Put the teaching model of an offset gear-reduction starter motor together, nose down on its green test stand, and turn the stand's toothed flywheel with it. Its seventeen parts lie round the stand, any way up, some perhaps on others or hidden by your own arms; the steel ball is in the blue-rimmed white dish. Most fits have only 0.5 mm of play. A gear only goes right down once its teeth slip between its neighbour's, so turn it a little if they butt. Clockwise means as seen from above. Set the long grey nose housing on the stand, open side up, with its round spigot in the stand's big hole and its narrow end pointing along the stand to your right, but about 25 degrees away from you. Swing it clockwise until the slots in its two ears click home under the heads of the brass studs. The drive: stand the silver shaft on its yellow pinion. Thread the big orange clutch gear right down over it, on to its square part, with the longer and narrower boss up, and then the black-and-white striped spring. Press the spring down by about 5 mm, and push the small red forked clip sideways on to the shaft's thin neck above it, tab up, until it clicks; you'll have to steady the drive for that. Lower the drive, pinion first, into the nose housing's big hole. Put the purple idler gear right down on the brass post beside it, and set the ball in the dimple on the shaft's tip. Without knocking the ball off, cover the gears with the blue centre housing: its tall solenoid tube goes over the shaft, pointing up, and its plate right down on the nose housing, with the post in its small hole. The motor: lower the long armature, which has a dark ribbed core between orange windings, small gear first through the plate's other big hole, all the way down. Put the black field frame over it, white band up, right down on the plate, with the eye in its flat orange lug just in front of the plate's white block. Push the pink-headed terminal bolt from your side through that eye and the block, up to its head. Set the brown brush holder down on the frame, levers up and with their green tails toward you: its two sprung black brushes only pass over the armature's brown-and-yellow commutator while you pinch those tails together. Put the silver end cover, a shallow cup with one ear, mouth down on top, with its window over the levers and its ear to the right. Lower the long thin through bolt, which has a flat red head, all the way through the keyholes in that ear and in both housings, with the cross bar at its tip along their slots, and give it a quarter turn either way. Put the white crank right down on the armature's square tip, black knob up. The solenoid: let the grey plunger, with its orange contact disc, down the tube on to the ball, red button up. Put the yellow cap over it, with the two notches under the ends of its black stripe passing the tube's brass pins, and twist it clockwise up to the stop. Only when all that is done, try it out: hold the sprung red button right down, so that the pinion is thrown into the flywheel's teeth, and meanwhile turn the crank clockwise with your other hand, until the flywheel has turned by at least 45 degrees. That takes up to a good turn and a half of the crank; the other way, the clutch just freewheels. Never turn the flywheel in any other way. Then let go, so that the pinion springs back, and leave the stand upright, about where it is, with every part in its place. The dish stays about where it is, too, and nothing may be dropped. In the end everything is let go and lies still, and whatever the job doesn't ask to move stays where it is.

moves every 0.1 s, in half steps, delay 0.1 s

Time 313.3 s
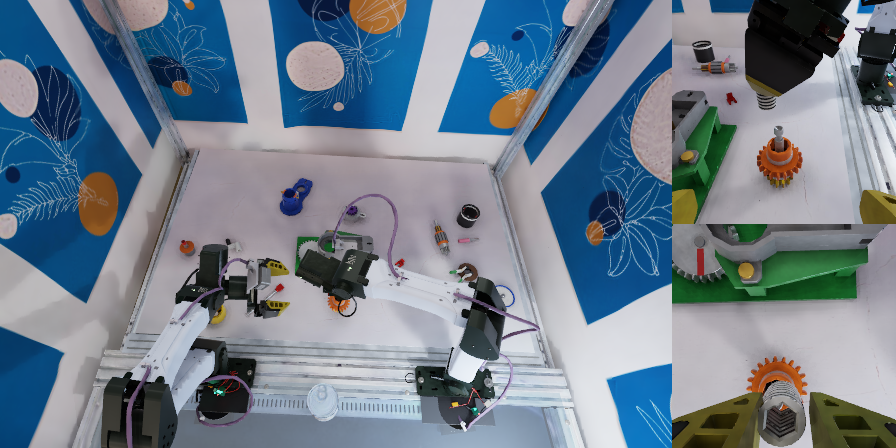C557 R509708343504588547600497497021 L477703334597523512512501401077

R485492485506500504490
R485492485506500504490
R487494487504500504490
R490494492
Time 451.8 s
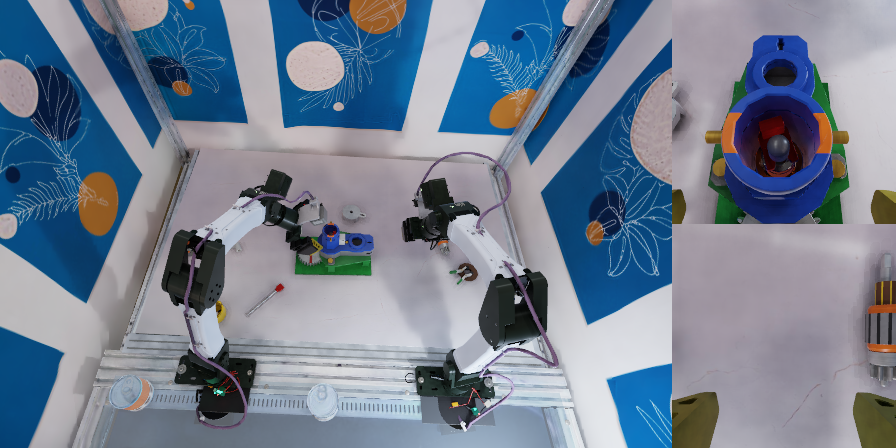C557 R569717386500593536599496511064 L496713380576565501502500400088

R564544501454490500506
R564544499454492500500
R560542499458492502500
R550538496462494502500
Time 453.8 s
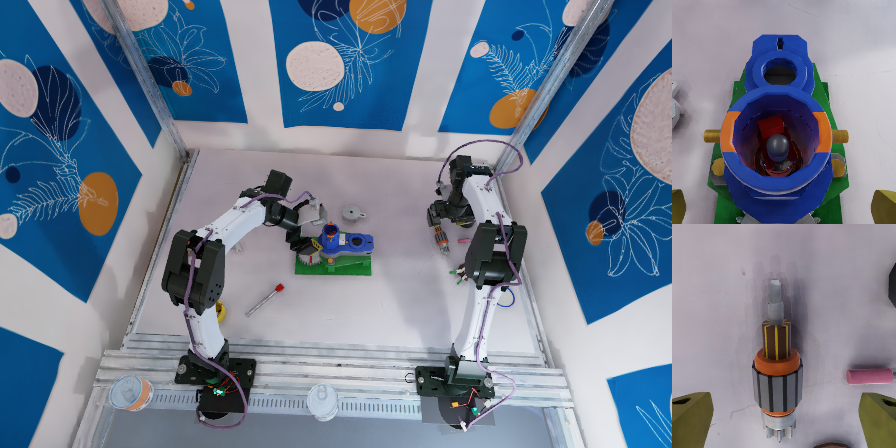C557 R591729402504600508599495512070 L496713380576565502502500400088

R501510468484498505500
R501508470486498505500
R499508478488500505500
R495508484492500504500
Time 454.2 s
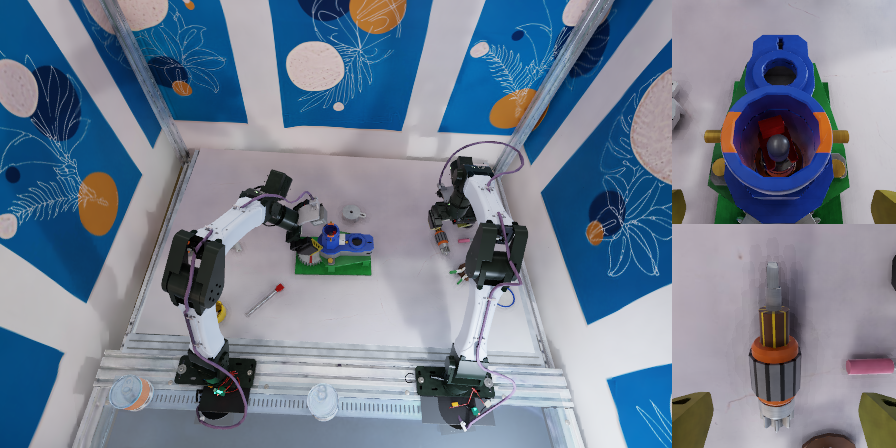C557 R592729399504600503599496513070 L496713380576565502502500400088

R496506490494500502500
R496502496
hold
hold
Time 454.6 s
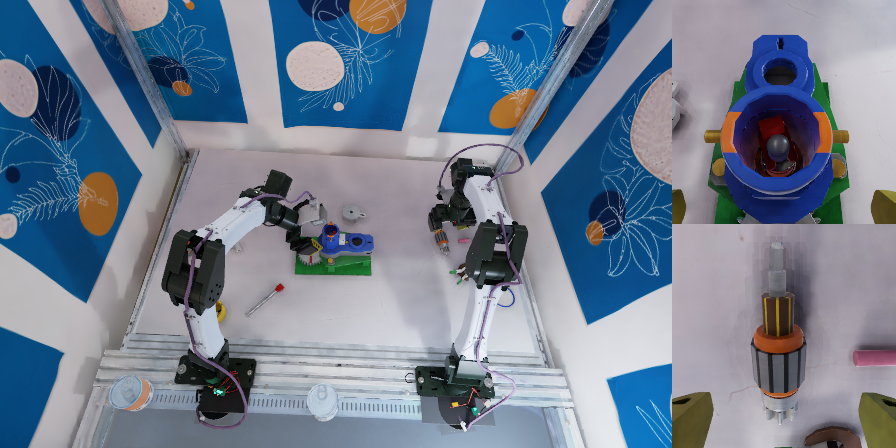C557 R592730397503600501599497513070 L496713380576565502502500400088

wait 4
R496522504502500502500
R494538504
R494552504502498502500
R494552510
R495544516508498502500
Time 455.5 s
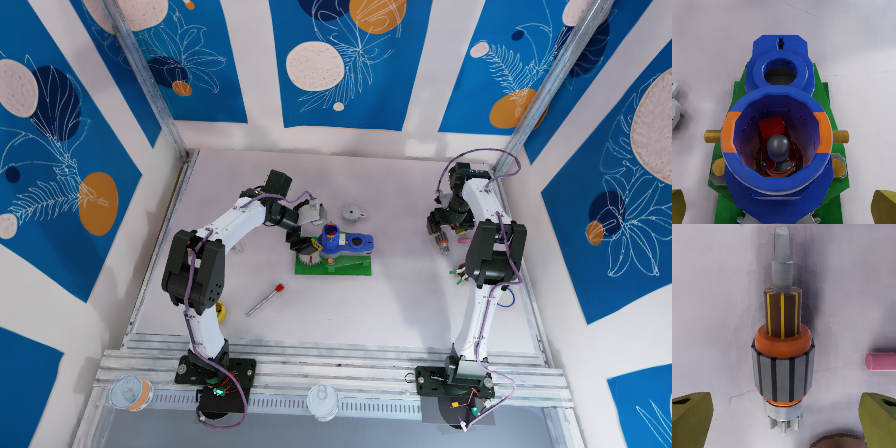C557 R591734396502600498599499513070 L496713380576565502502500400088

R497530518510498502500
R497526516510498502500
R497522516508498502500
R497524514508498500500
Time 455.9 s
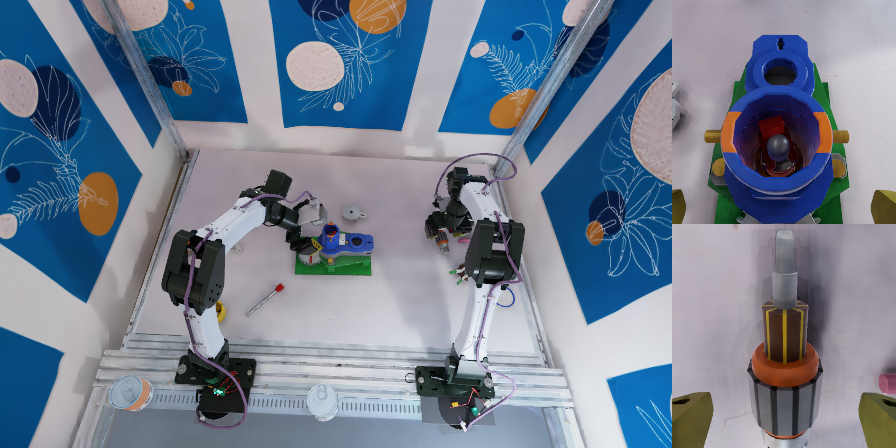C557 R591739396501600499599499513070 L496713380576565502502500400088

R499526512506498500500
R498528510
R498526510
R498520510
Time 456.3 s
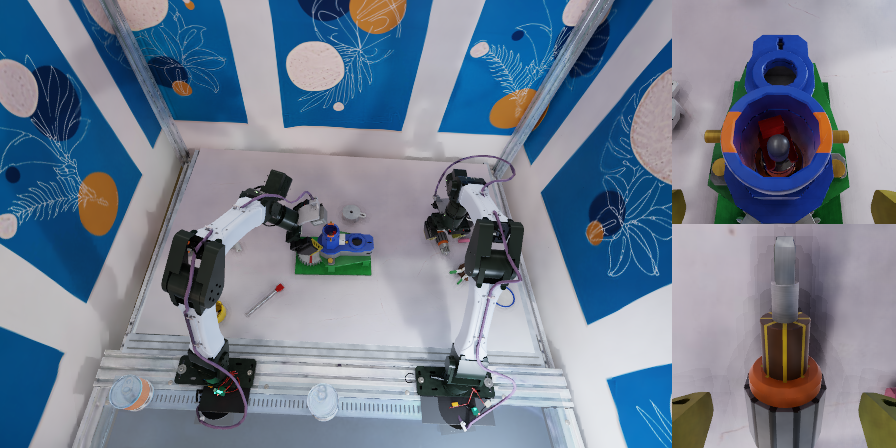C557 R591741397501600500599499513070 L496713380576565502502500400088

R498514508
R498512508
R498512506
R498510506
